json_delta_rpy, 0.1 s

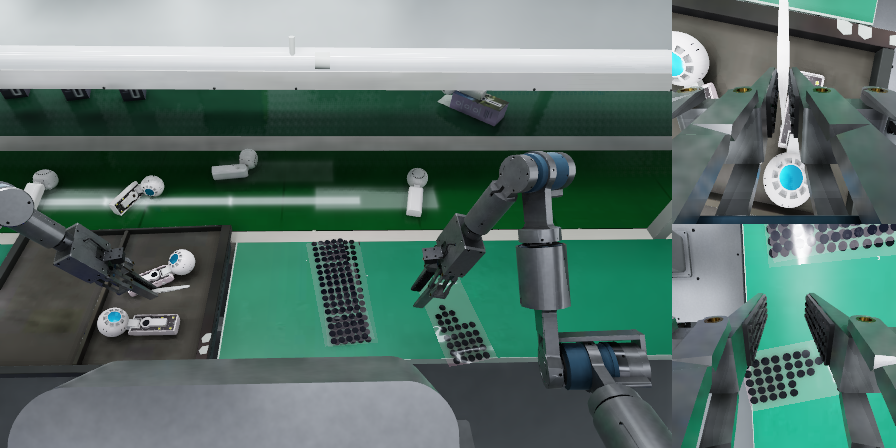R 470 -233 168, 1 26 -97, 100 -1 1, 31. L 516 354 124, 9 -41 -91, -98 -20 0, 8. Camera -8 -28 940, 66 -3 -75, -3 -100 2

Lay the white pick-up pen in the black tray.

{"right": {"grip": 0.34}, "left": {"position": {"x": 1.1, "y": 26.6, "z": 0.0}, "rotation": {"roll": 0.4, "pitch": 0.1, "yaw": 2.2}, "grip": 0.00}}
